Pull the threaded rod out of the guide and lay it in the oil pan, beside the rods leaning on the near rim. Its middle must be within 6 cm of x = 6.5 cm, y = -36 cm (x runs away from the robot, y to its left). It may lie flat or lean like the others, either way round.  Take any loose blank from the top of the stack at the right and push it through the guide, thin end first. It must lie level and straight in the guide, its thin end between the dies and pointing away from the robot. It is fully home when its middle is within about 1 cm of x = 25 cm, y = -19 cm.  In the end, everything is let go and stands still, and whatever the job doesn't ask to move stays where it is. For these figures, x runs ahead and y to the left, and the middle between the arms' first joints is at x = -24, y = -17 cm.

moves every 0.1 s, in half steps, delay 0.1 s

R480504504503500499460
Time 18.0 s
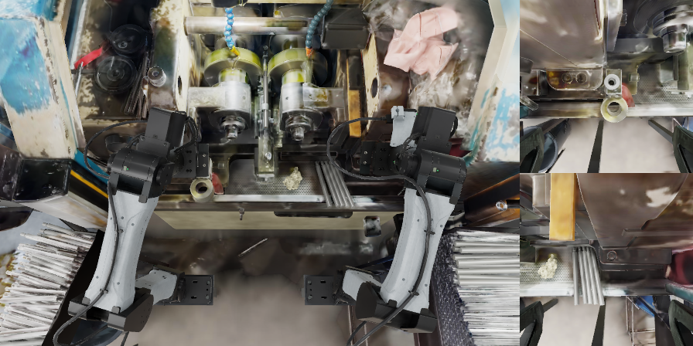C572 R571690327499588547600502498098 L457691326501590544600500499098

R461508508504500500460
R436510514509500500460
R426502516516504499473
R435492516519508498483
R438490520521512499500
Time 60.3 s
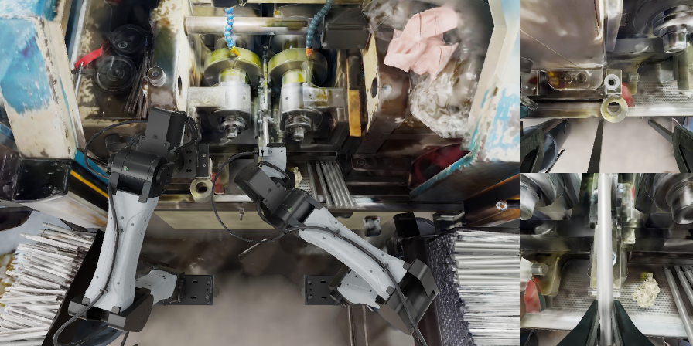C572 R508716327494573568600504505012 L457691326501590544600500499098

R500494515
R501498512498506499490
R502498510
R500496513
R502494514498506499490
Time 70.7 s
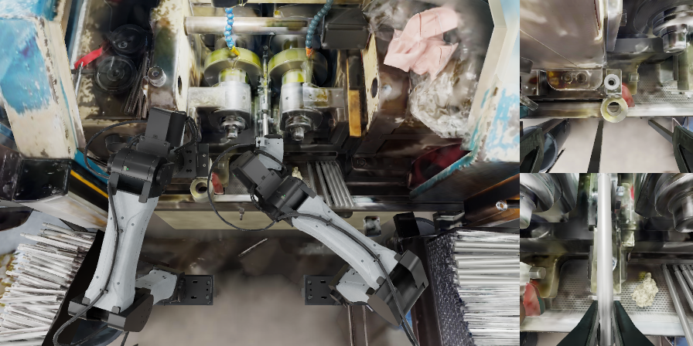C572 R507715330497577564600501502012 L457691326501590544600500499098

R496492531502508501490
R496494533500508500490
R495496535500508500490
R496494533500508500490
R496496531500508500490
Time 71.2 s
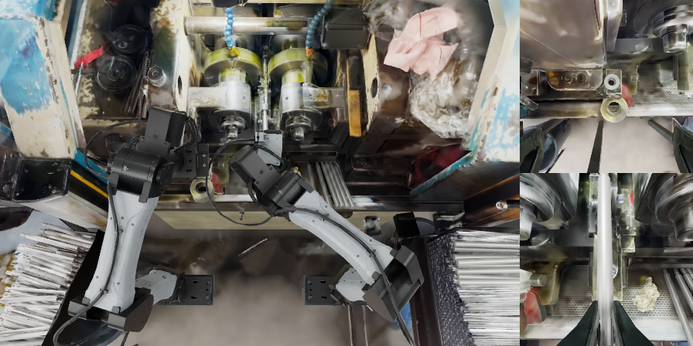C572 R506715333498577564600502501012 L457691326501590544600500499098

R496496531500508500490
R499496530500508500490
R499500530503506499490
R500502533503504499490
R498504537505504498490
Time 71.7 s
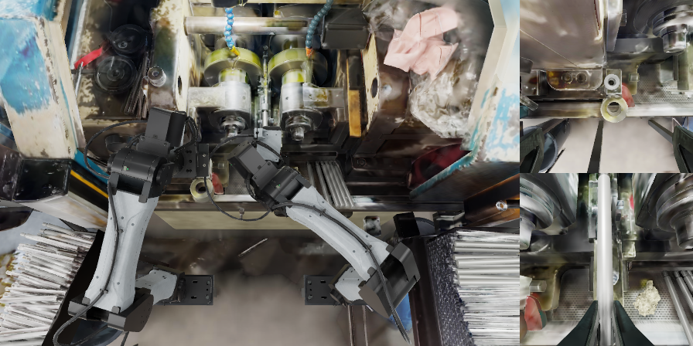C572 R506715335499577564600502499012 L457691326501590544600500499098

R498506541507504499490
R496508542508502497490
R498510541509502495490
R500512542509502495490
R500514542511502496490
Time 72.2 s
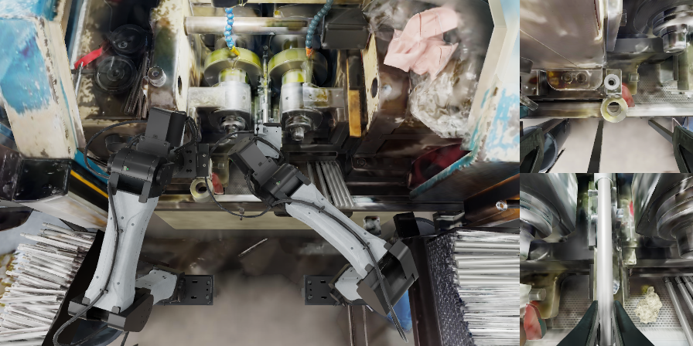C572 R506715338499575566600502498012 L457691326501590544600500499098

R499514544511502496490
R499514544511502496490
R499514544509500495490
R499516544509500495490
R499516544509500495490
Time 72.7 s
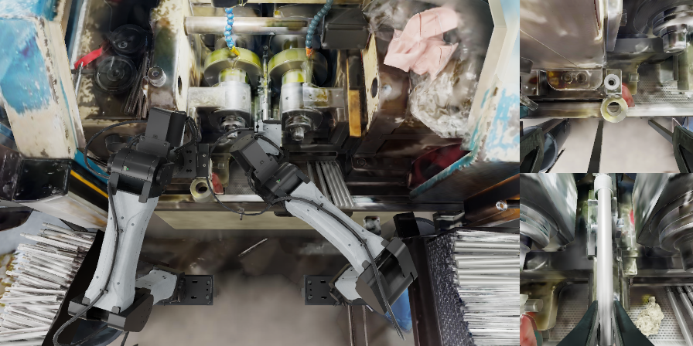C572 R506716341499573569600502499012 L457691326501590544600500499098

R499516544509502495490
R500516542509502495490
R500512542507502494490
R500512542506502496490
R500510542504502495490
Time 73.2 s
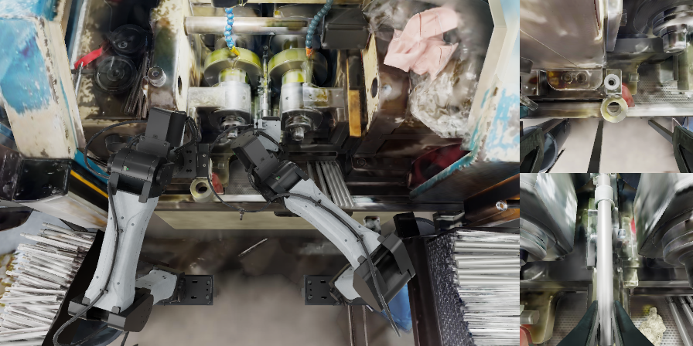C572 R506717345500571571600501500012 L457691326501590544600500499098

R500508542
R498504541
R498504541
R498502543
R498502543
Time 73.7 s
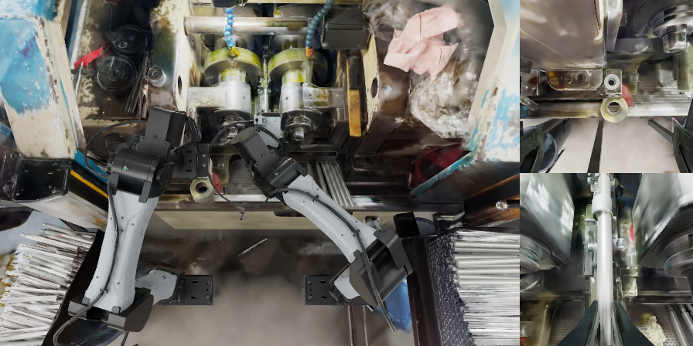C572 R507718348501569572600500499012 L457691326501590544600500499098

R496502542
R496504542
R496504542
R497504540
R497504540
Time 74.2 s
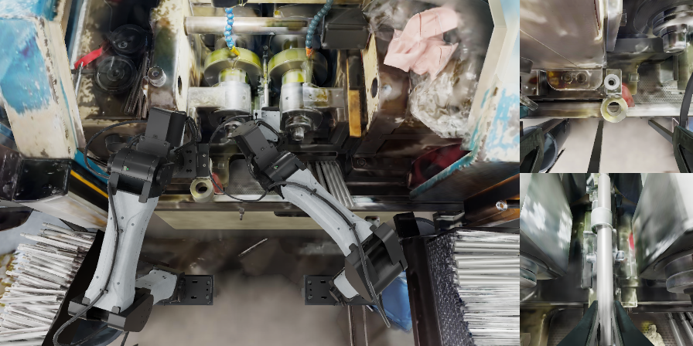C572 R507718352502569572600499499012 L457691326501590544600500499098

R496504542
R496504542
R496504542
R497504540
R497504540497500501490
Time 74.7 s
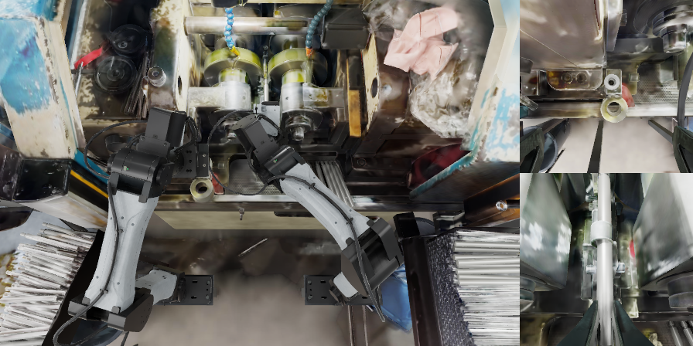C572 R507718356502569572600499499012 L457691326501590544600500499098

R497504540
R497504540495498502490
R496504538493498501490
R496506531493498501490
R496508522494498499490
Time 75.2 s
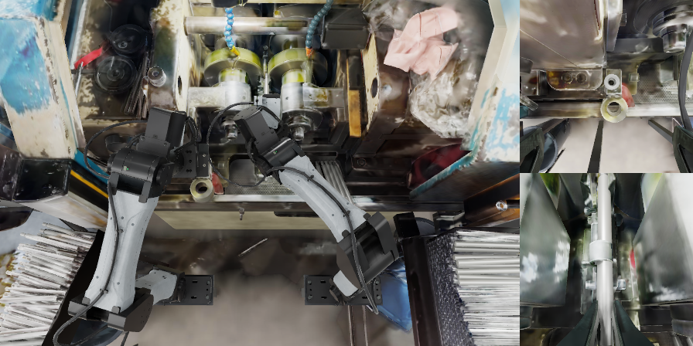C572 R507717360502569572600500498012 L457691326501590544600500499098

R495510515494496499490
R495510515496496500490
R495508515
R495508515
R497508516
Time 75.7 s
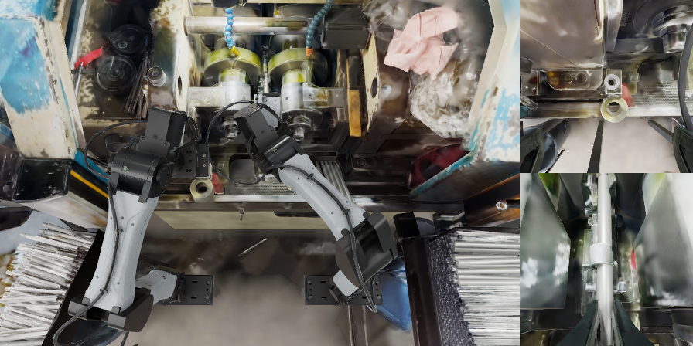C572 R507717360502570571600500498012 L457691326501590544600500499098

R497508516
R497508516
R497508516
R497508516
R495506515
R497506512
R496506509
R496508509
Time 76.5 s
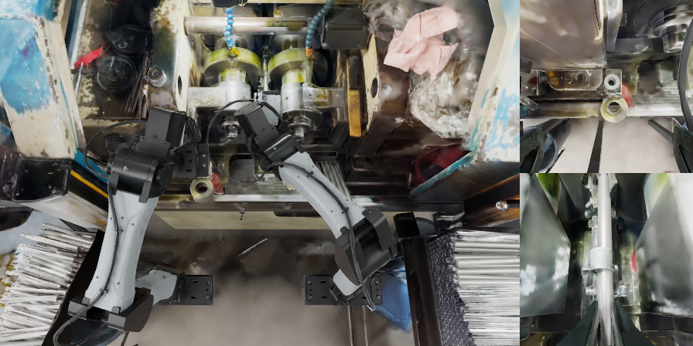C572 R507717361501570571600500499012 L457691326501590544600500499098

R497508507
R497508507
R497508507
R497508507
R497508507
R497508507
R496508505
R497508501
R498508499
R498508499
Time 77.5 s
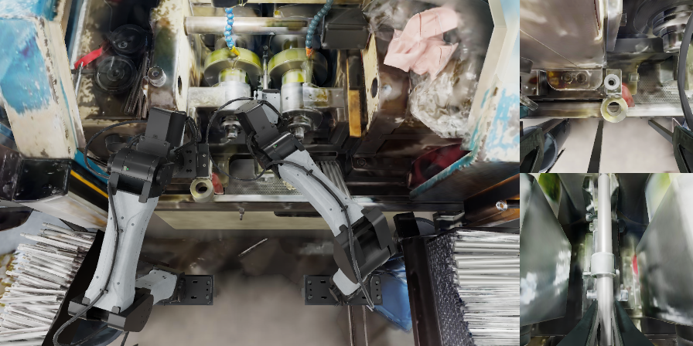C572 R506717362501570571600500499012 L457691326501590544600500499098

R498508499498500499522
R498508499498500499522
R498506499498500499518
R498504499
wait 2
R500492487
R499480473
R499460451
R504440434
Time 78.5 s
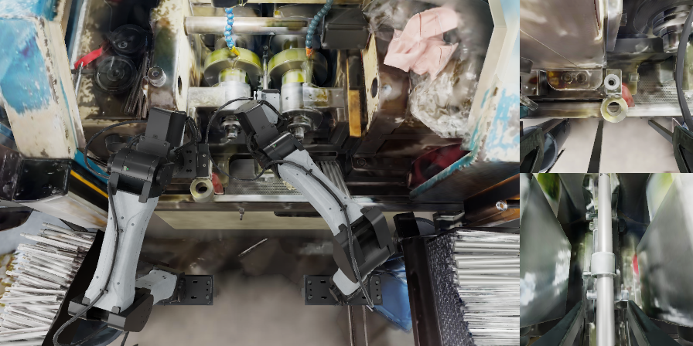C572 R506718362501571571600500499033 L457691326501590544600500499098

R505422418
R509410414
R519424427502506501500
R522448438499508497500
R524474454496508494500
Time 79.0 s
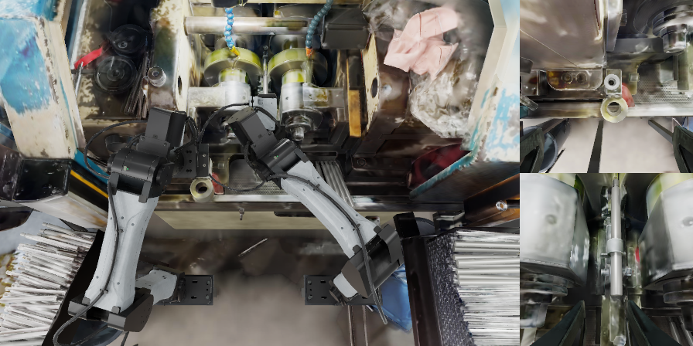C572 R504706353498570571600501502033 L457691326501590544600500499098

R523486464496508494500
R520488472497506496500
R518486475499506497500
R517484477
R516482479
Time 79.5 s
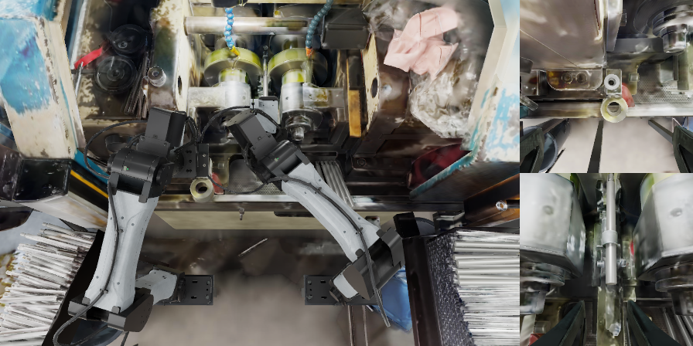C572 R505706350500572570600500501033 L457691326501590544600500499098

R516482479
R514482480
R514482480
R514484480
R515484478
R515486478
R515486478
R516486479
R516486479
R515486478
R515486478
R515486478
R515486478
R515486478
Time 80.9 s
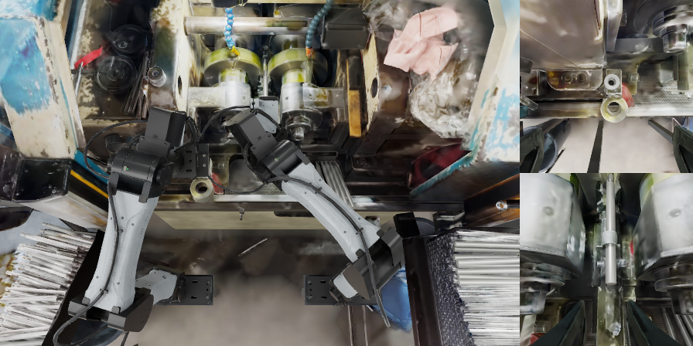C572 R505705350500572570600500500033 L457691326501590544600500499098

R513486482
R512488488
R508496493
R504502495
R504502497
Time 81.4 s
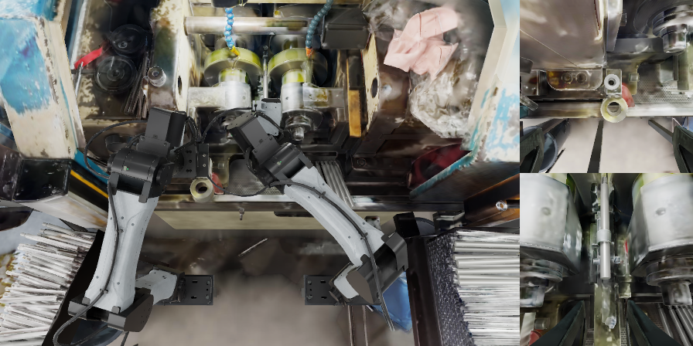C572 R506703348501571570600500499033 L457691326501590544600500499098

R504502497
R502502496
hold
hold
hold
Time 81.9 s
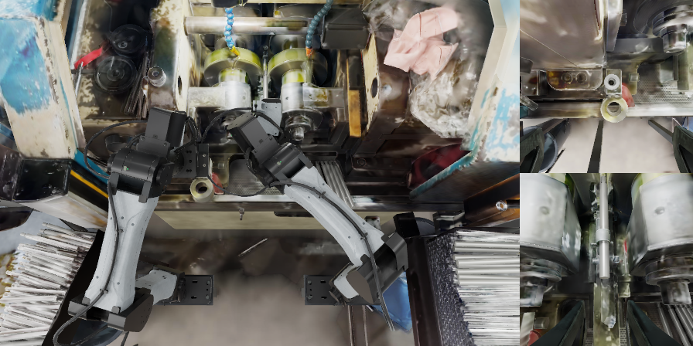C572 R506703348502571570600499498033 L457691326501590544600500499098

hold
hold
hold
hold
hold
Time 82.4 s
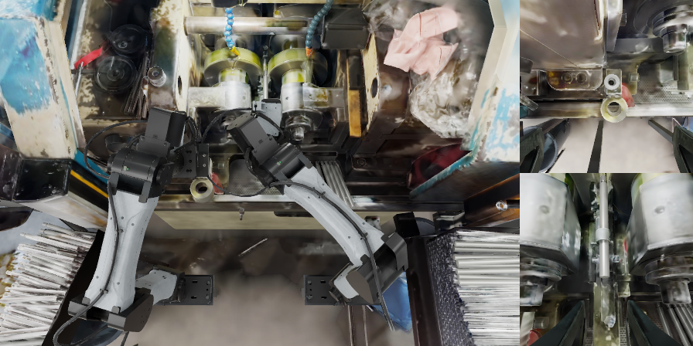C572 R506703348502571570600499498033 L457691326501590544600500499098

hold
hold
